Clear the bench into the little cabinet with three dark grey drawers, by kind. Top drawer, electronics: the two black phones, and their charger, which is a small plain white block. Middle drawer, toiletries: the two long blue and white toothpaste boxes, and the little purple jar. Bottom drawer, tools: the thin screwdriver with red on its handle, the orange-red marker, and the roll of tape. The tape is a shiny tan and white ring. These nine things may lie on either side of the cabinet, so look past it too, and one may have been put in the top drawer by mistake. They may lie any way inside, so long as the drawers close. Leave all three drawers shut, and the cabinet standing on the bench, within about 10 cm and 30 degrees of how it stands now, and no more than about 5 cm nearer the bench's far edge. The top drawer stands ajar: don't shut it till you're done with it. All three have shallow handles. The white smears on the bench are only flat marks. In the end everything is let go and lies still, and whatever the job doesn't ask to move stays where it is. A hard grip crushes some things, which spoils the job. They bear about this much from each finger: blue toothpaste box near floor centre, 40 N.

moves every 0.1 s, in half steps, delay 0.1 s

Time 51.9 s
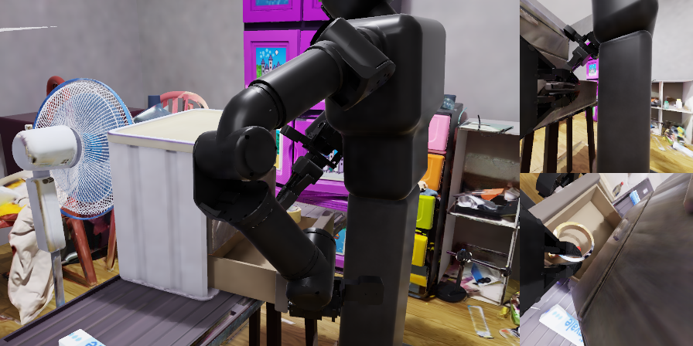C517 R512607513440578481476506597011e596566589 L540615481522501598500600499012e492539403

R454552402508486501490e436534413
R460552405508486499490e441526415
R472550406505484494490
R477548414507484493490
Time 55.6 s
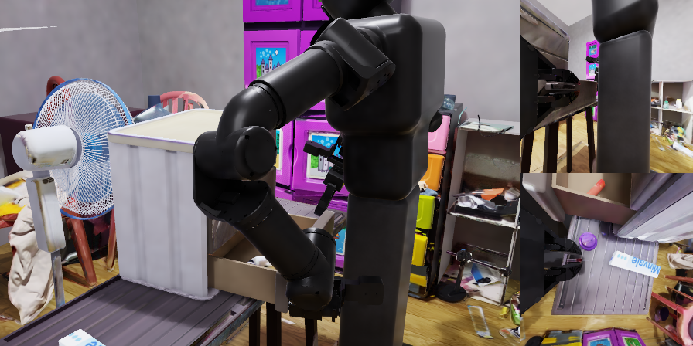C517 R546624550465593513536501593020e633556592 L540615481522501598500600499012e492539403

R502506500e507506487
hold
hold
hold
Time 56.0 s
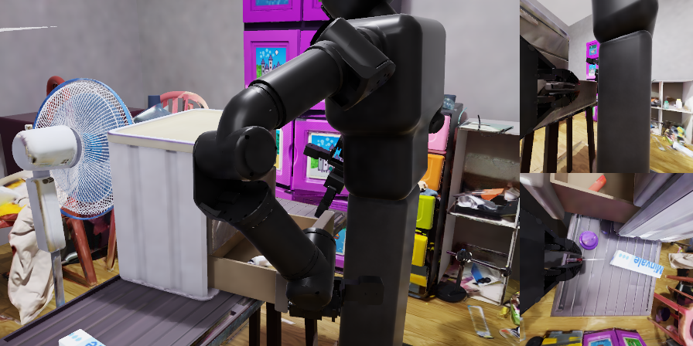C517 R546626550465593513537501593020e634557590 L540615481522501598500600499012e492539403

hold
R500512502
R500522502
R502530500
R502532498500498498500
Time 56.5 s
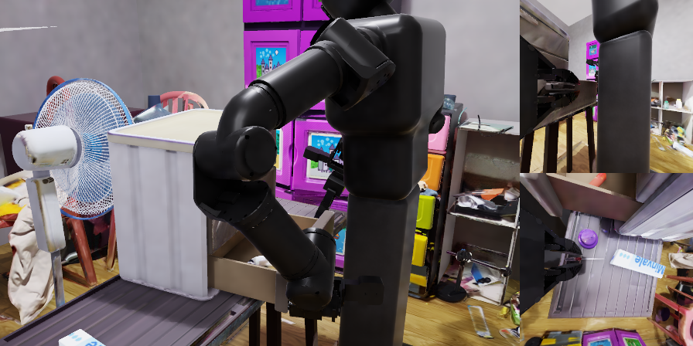C517 R546628550465593514536500593020e634557590 L540615481522501598500600499012e492539403

R502528500
R500522500
R500512500500500500479
R500504498500500500479
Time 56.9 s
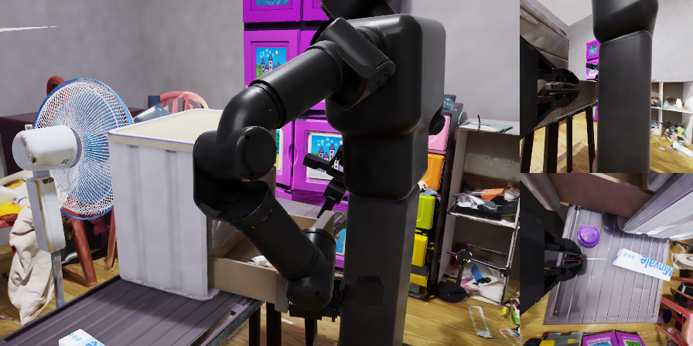C517 R546633550465593513536500593017e634558589 L540615481522501598500600499012e492539403

R500500500500502500487
R502500500500502500492
R502500500500500500492
R500500500500500500492
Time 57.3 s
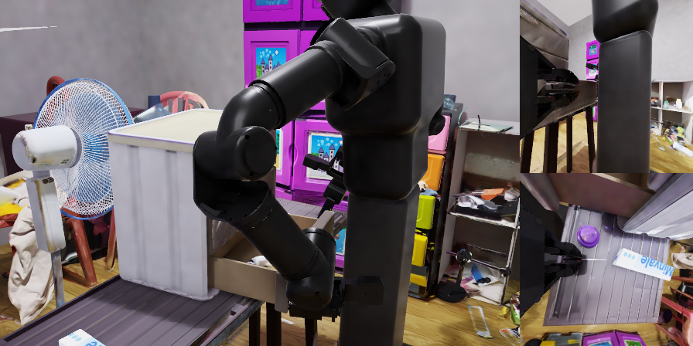C517 R546634550465593513536500593008e634558588 L540615481522501598500600499012e492539403

R500502500
hold
R500488498
R500476498
R491452491498490504492
R485436487497482506492
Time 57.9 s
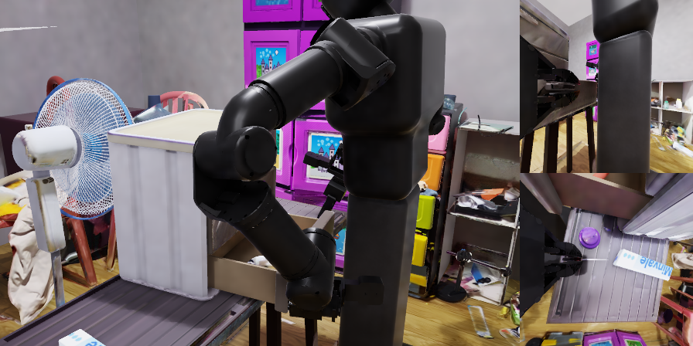C517 R547631549466593512535500594008e634558589 L540615481522501598500600499012e492539403

R483446489497486506492e497494508
R485464493498490504492e500500500
R494482495
R494492501
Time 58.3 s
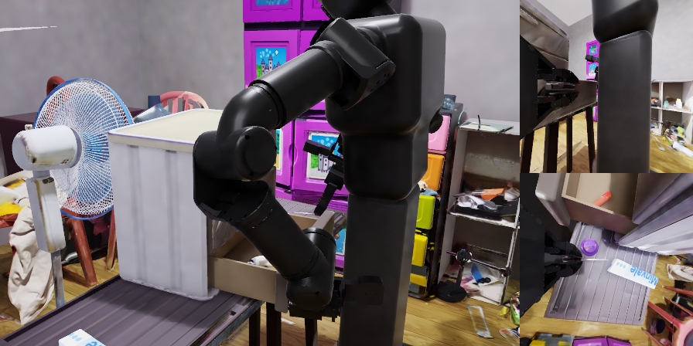C517 R545622547462592507526503597008e633557591 L540615481522501598500600499012e492539403

R496496500
R496496500
R496498500
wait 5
R498490494498496502492
R493480489496494504492
R486464473494486504492
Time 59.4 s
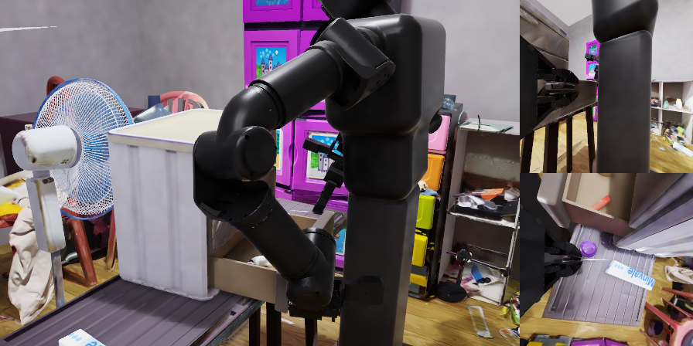C517 R543620546461592505524505597008e632557592 L540615481522501598500600499012e492539403

R479452460492478505492
R463442439489468507492
R455438423487462509492
R444454412489462509492
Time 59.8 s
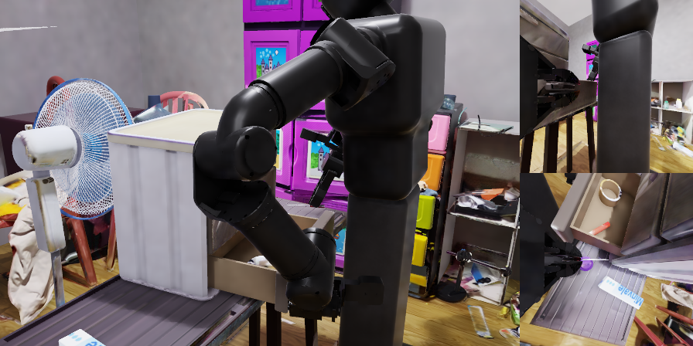C517 R538610535458590491505512599008e624560592 L540615481522501598500600499012e492539403

R440474405490464505492
R442504405496470500492
R446528412502476500492
R452552412508480497492
